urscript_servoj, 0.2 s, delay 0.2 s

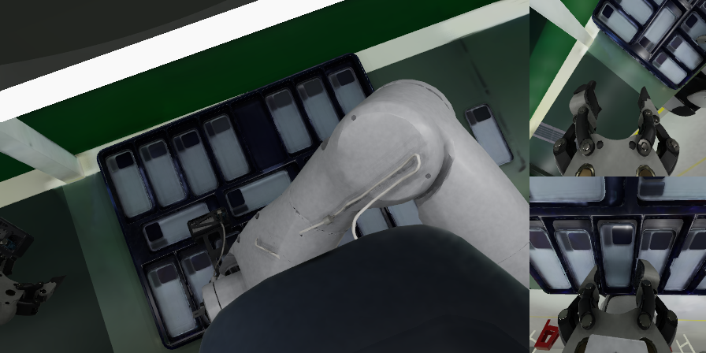R joints -160 106 138 -107 126 39 -38, 225 56 60, 21 1 -98, 4 -100 0, 61. L joints 20 10 -10 -120 15 -28 -38, 334 341 205, 32 -38 -87, -77 -64 -1, 68. Camera 193 19 1003, 18 -7 -98, -37 -93 0
servoj([-2.7929, 1.8519, 2.4077, -1.8651, 2.1970, 0.6743, -0.6574]) # right
rq_move(126) # right
servoj([0.3430, 0.1692, -0.1746, -2.1025, 0.2607, -0.4800, -0.6619]) # left
rq_move(112) # left

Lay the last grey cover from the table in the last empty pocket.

servoj([-2.7588, 1.8292, 2.4271, -1.8998, 2.2111, 0.6820, -0.6555]) # right
rq_move(128) # right
rq_move(111) # left
